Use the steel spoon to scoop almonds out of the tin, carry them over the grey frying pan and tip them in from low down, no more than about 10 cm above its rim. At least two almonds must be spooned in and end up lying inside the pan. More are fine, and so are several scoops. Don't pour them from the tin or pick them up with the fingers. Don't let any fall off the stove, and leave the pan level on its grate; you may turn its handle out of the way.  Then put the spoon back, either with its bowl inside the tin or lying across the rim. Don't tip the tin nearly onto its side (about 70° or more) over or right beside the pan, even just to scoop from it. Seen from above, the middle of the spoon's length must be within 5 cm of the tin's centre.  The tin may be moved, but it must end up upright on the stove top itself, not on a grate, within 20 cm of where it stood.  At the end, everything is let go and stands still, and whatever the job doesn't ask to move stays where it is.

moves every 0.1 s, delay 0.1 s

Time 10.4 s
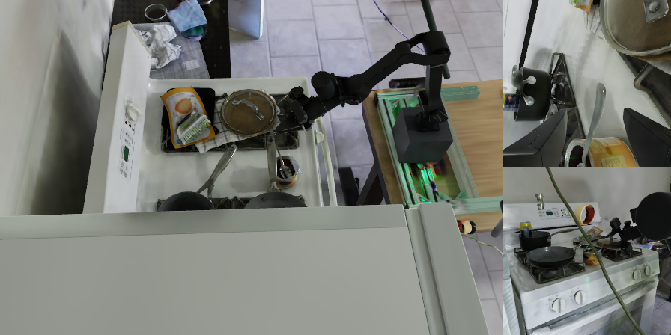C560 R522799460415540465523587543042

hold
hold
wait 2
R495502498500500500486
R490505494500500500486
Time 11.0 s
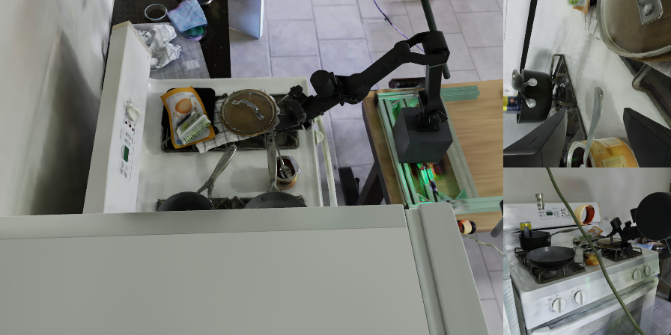C560 R521800461416540464524588541038

R490504494500500500495
R492504496500500500496
R491504496500500501488
R493503496500500500495
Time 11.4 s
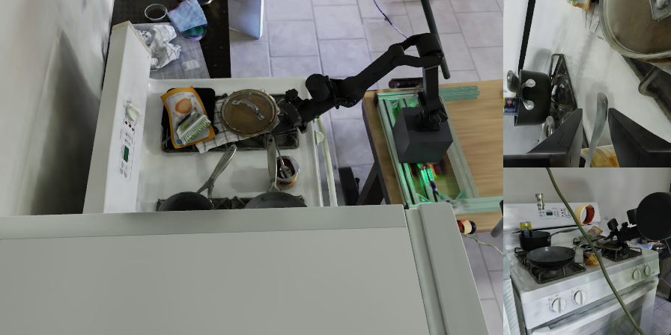C560 R518802459416540464524588542016

R496501498
R499500499500500500482
R500501500500500500491
hold
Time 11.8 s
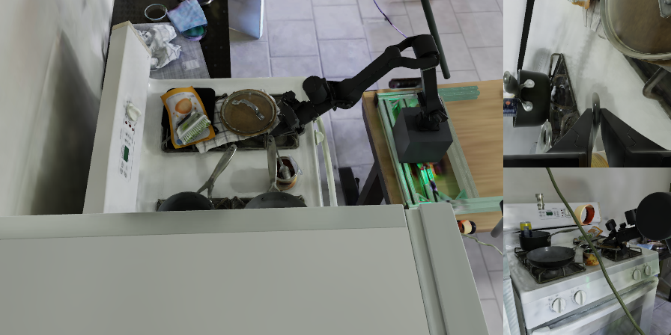C560 R516802458416540464524588542004

hold
hold
R505496501503504506496
R510492503507508512496
R511488502511507515496
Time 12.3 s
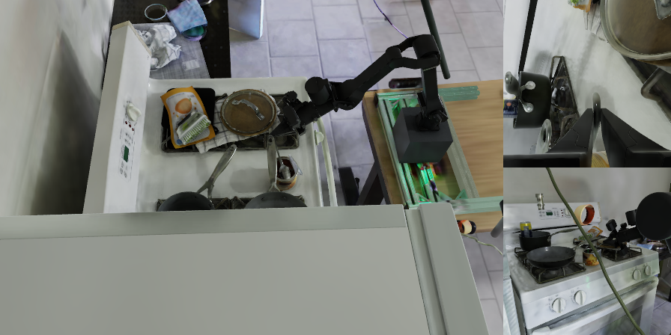C560 R518802458413537468521588543004

R509485501513505515496
R508483498514502515496
R507482497514500514496
R506481496515498513496
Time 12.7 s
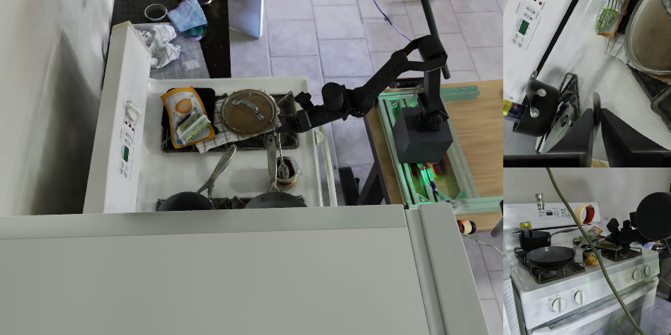C560 R521796458405522478506581558004

R505481496516498511496
R503481494518497509496
R501481493519496508496
R499483490519495507496
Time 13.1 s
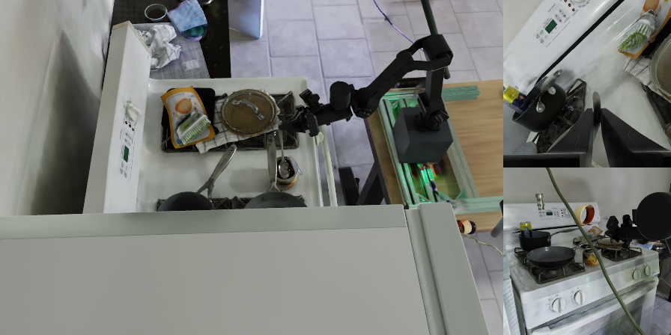C560 R522789456404514477492565575004

R499483489519494506496
R499484488519495505496
R500485487519497504496
R501488486520498504496
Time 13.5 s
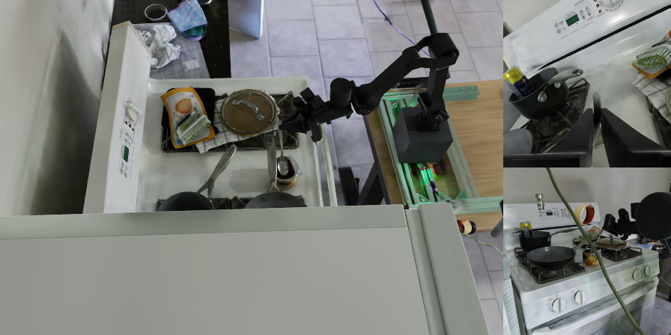C560 R522783452405513473481543588004

R502489485520498504496
R502492485519498504496
R502494485518498504496
R502497491512499503496
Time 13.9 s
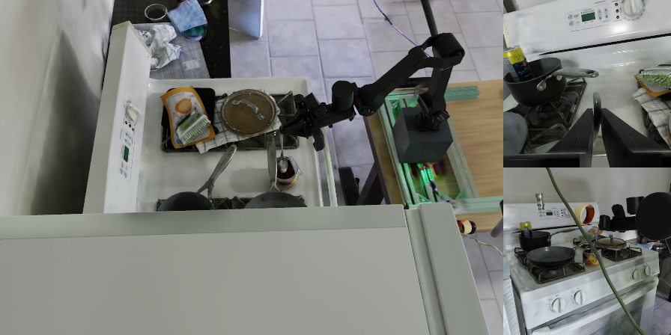C560 R522779445405516473475513596004

R502504493509500502496
R501509495507501502496
R501514497505500501496
R500515500
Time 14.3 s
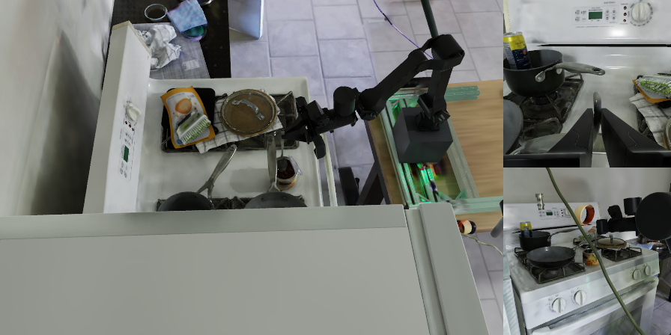C560 R523781443405516475475503597004

R498511505496500499496
R498507506491500498496
R498507510486500496496
R497508512484501496496
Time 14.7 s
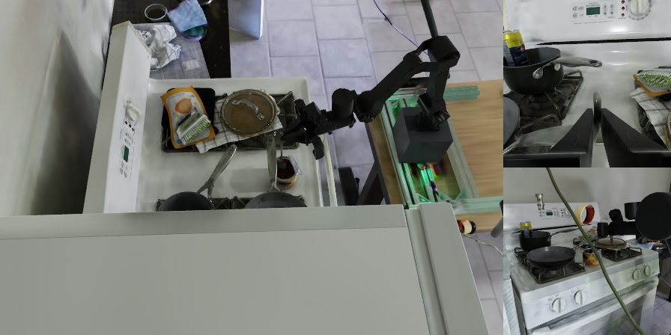C560 R522784445405515474475510596004

R498506508489500497496
R499506507489501498496
R499508509487501497496
R500509508488501497496
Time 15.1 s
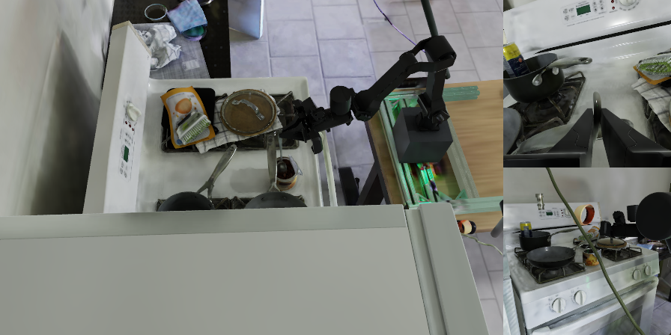C560 R521787449405514473478531593004

R500510508488502497496
R500511507487502497496
R500508505490501498496
R501508505491501498496
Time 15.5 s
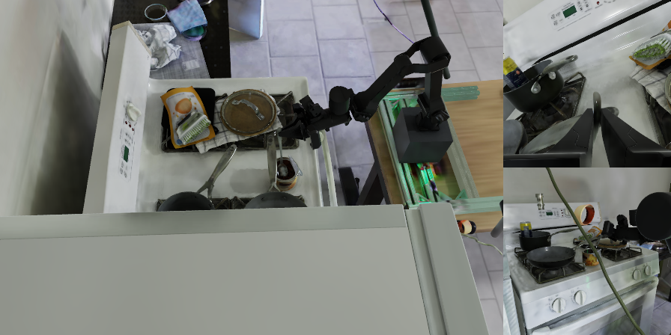C560 R521790451404513474482545587004

R501510506489502498496
R501512504488503496496
R501511502489503496496
R501509501491502497496
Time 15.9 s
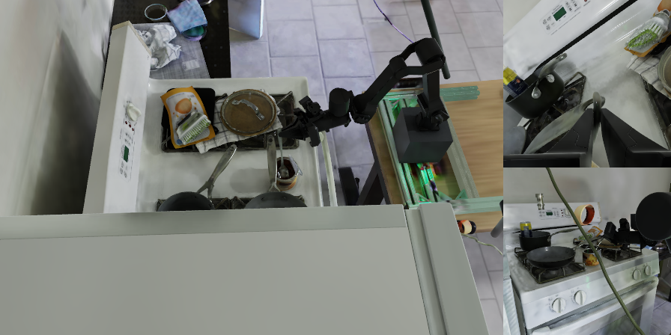C560 R522794453404512475486558580004

R501509501491503497496
R501507500492503496496
R501505500493502496496
R501504502493502496496
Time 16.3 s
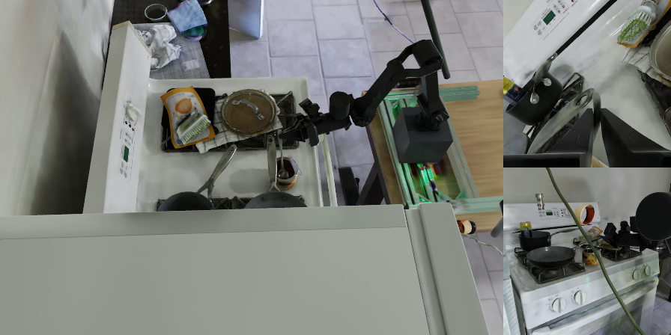C560 R522796453403513478492567574004

R501503504492502497496
R501503506491502496496
R500503507491502496496
R500504508489503496496
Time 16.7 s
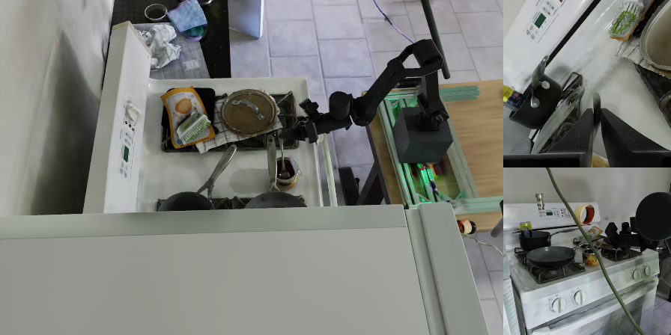C560 R523798454404516479498575566004

R501506508488503495496
R501502507491502496496
R500499506494501497496
R500494507497501499496
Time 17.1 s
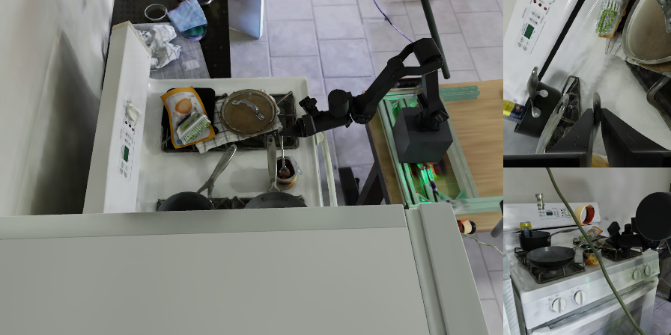C560 R523799457404519480505583555004

R499492507
R499492509497499503496
R500493509495498506496
R501492508492498508496
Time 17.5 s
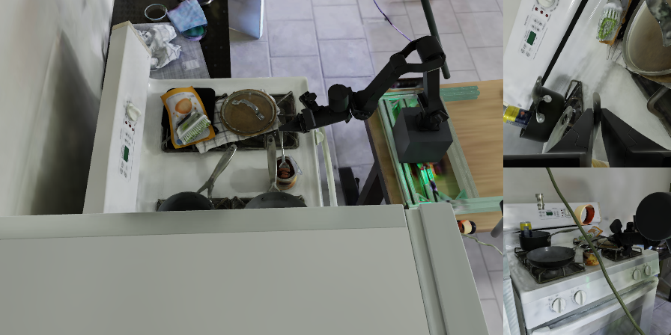C560 R523796460403516480503586552004

R502491506490498508496
R501482505490499505496
R501475504492499501496
R500469502494500500496
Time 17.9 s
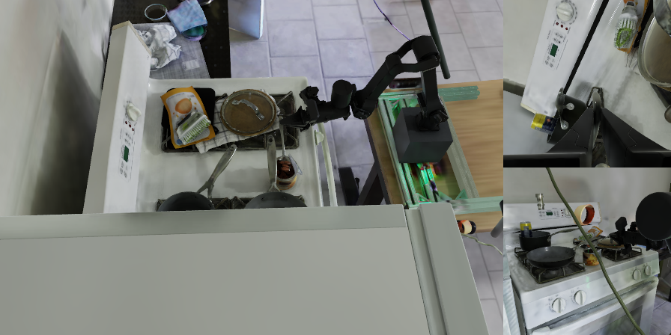C560 R523791463403505477495591540004

R500466501496500500496
R500478500
R500492500
hold
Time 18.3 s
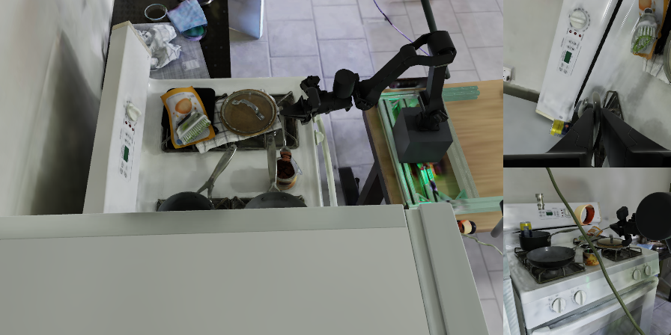C560 R523781463403504476495593536004

hold
R495499491
R484495465500498500496
R476490434500497500496
R477489413499496500496
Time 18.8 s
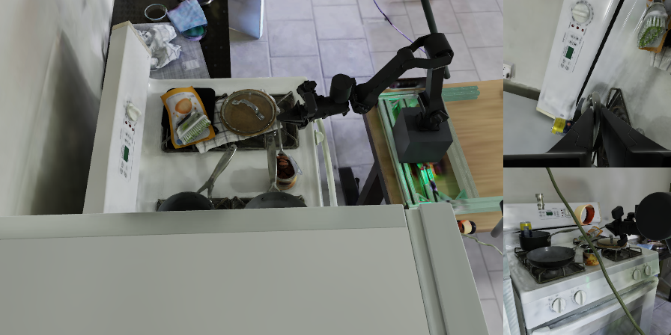C560 R519780454403504475494593536004

R485490414499497500496
R493494440
R498497475
R498500497
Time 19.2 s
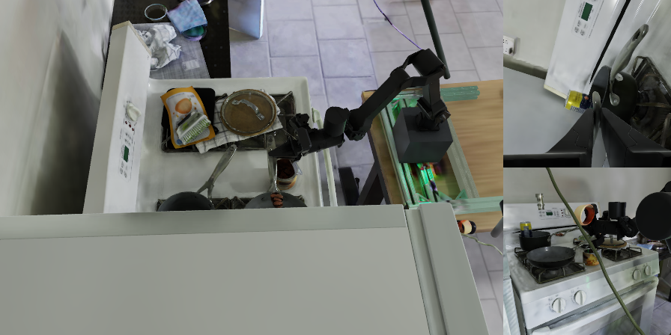C560 R513777425404504471493593536004

R499499502
hold
hold
R499497497508500502496
R497495495516501503496
